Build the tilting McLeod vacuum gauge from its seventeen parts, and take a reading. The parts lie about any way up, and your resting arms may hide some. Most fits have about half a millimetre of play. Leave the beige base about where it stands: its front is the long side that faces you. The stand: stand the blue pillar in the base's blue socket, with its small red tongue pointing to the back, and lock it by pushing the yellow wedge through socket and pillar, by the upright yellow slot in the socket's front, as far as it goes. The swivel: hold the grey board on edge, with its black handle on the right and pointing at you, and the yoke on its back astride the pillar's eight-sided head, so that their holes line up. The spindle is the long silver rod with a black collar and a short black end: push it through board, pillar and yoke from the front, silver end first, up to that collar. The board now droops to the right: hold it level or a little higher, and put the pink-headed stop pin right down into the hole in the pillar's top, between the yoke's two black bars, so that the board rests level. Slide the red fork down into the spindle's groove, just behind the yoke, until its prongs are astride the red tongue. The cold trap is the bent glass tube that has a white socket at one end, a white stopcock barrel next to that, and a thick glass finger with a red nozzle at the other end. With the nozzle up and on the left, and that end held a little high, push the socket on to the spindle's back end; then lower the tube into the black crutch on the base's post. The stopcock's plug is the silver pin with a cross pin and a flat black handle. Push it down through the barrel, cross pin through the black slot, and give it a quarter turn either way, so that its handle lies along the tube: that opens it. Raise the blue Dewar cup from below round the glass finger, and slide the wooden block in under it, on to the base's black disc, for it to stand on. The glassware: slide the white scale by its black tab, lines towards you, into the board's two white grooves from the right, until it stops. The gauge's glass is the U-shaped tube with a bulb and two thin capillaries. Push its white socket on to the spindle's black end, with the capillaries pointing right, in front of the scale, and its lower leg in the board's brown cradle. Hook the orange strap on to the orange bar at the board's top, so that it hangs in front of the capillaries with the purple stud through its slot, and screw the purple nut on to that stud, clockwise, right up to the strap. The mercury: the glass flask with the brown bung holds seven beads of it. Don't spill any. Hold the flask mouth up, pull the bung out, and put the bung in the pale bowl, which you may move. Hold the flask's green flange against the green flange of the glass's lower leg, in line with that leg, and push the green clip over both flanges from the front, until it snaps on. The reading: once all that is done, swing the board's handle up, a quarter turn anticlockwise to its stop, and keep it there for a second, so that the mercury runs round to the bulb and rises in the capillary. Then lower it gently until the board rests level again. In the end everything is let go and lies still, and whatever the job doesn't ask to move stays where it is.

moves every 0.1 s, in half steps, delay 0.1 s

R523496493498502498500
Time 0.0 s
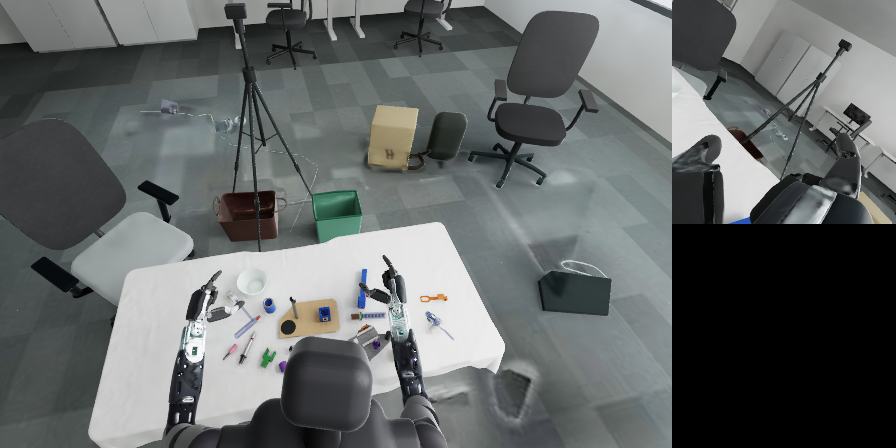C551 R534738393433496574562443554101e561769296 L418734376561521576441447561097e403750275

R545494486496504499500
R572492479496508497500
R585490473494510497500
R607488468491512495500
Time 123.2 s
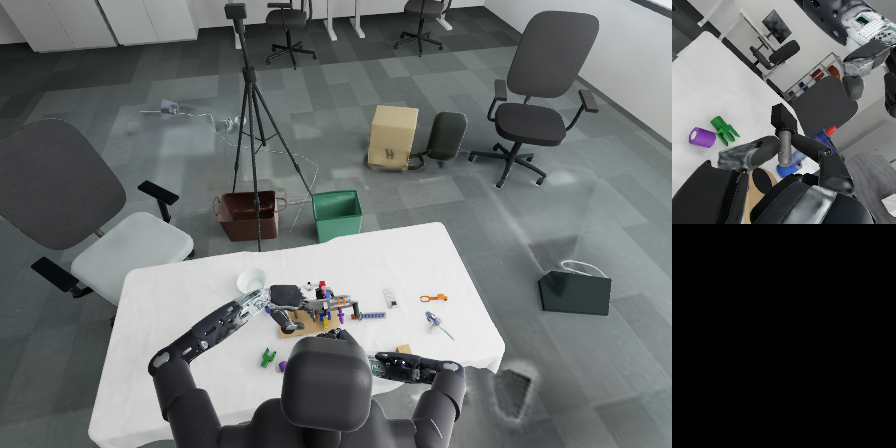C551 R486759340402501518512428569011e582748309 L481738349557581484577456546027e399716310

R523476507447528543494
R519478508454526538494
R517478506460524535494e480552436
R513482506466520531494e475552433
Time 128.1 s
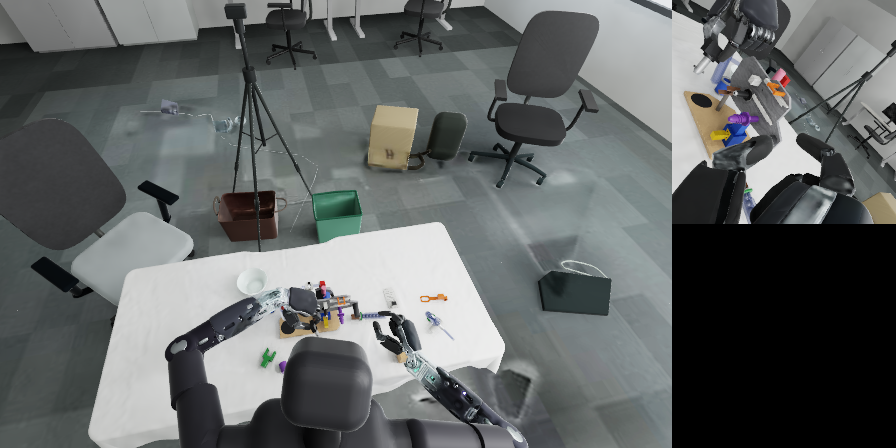C551 R537741353426518565541436565022e605737272 L483749352525597493595478523011e407713317

R592486541516510452500e520432498 L444470553533518542493
R551494522509506473500 L454474552531516534493e507436511
R515498508503502492500 L464478553527512525493e511442511
L482484565522506517493
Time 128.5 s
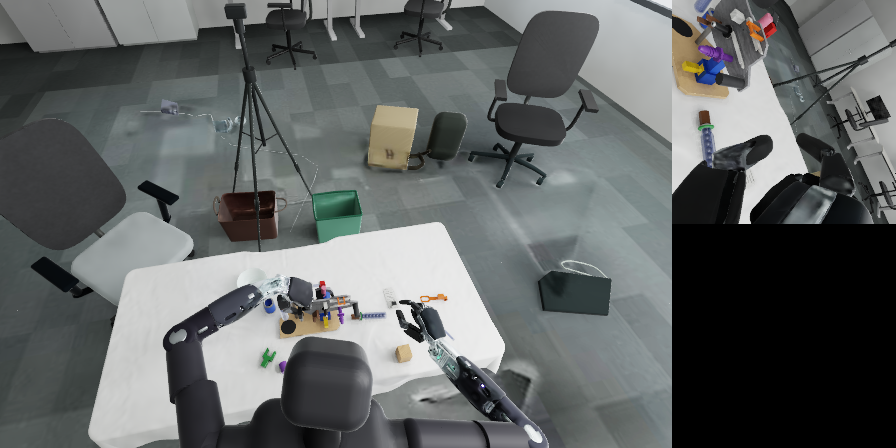C551 R552738360437530571525421556022e609725271 L473745363498599513600501508011e410703321

L499490573517502510493
L518496576510498503493
L528496581508496497493
L531496569505494493493e566488526
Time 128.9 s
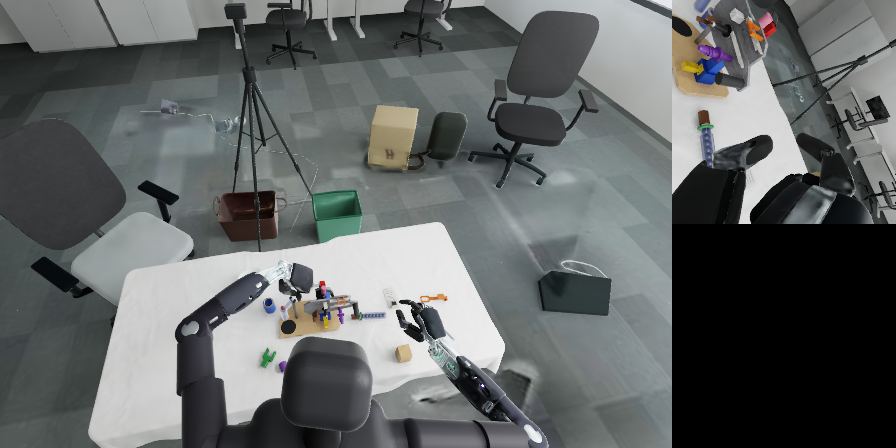C551 R552738360437530571525421556022e609725271 L472743378492597524599506508011e418700325

L531496555503494494493e561482521
L522494544504494498493
L520498532502496498493
L510498517
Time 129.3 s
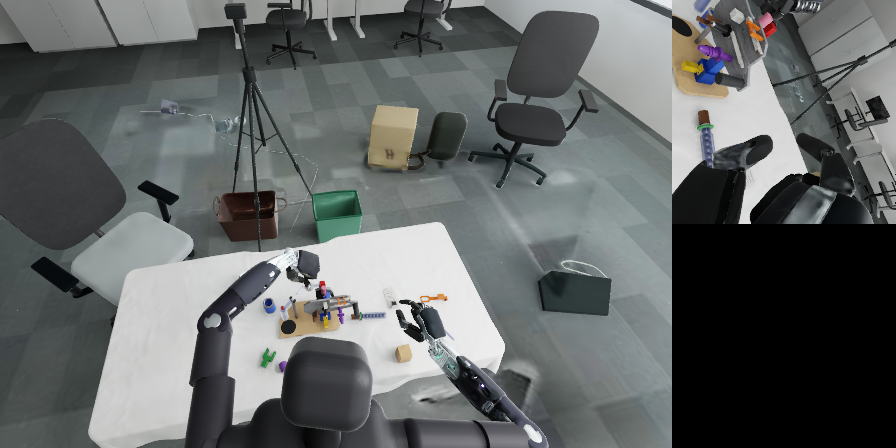C551 R552738360437530571525421556022e609725271 L478743389495596526599502512011e429699328

L505498505
L502498500
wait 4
L500498502
L500496502
L500502502
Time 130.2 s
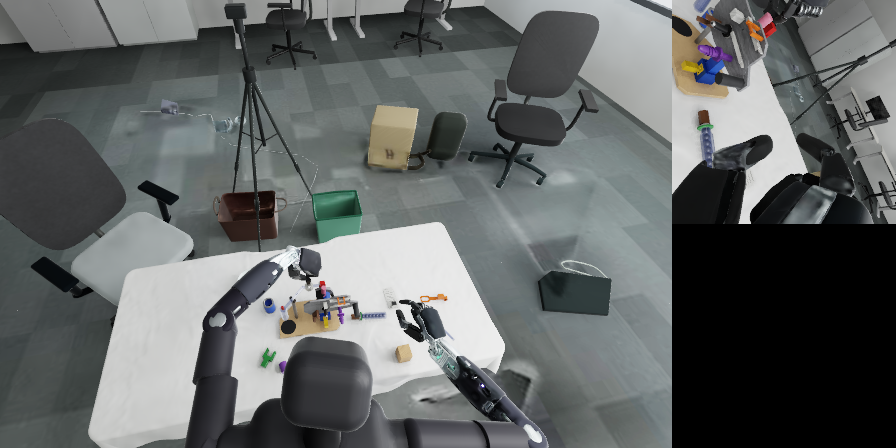C551 R552738360437530571525421556022e609725271 L479743390495596526599502513011e431699329

L500508500
L500508500e502486500
L500510500e504484500
L496506502
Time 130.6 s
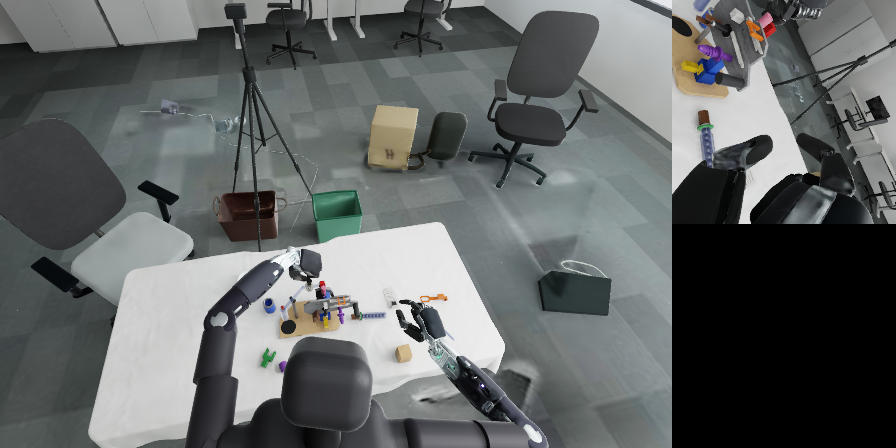C551 R552738360437530571525421556022e609725271 L479744390496596526599501512011e432699329

L496506500
L498508500
L498510500
L498510500e504488500
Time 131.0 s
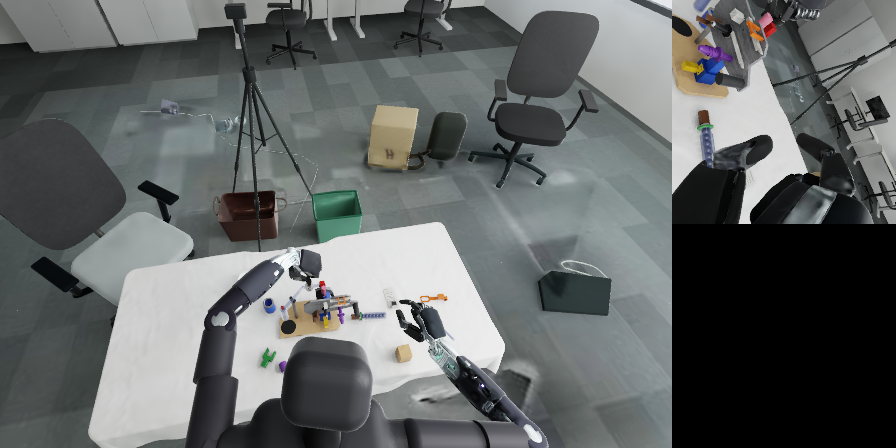C551 R552738360437530571525421556022e609725271 L479745390495596526599501513011e432698329

L498510500e506486501
L498508502
L498508502
L498510500
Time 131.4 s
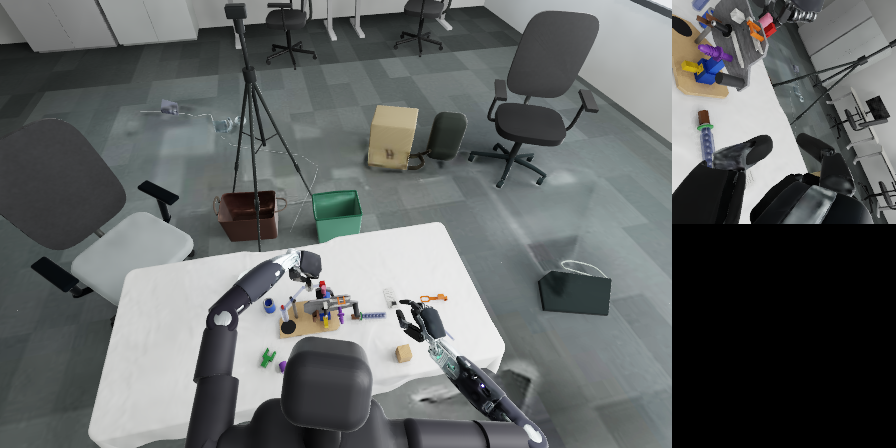C551 R552738360437530571525421556022e609725271 L479747390495596526599502513011e433697329

L498512500
L500510500
L500510500
L498512500e506490501
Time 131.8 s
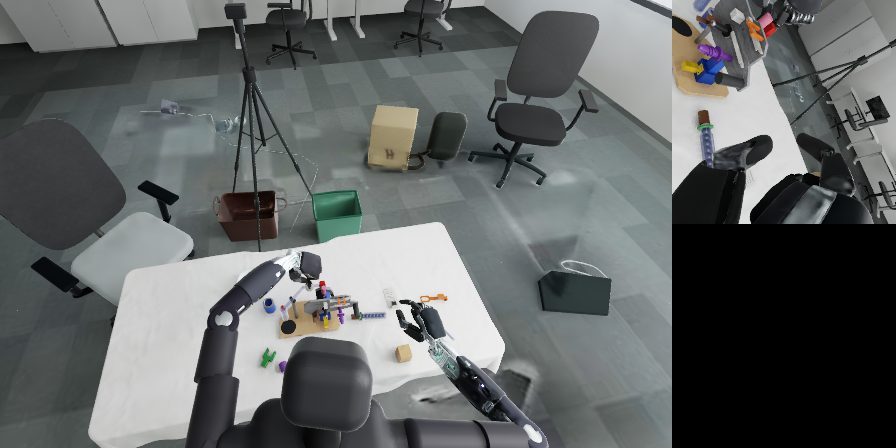C551 R552738360437530571525421556022e609725271 L479748391495596526599502513011e433697329

L498510498e506486501
L500500500500500500493
hold
hold
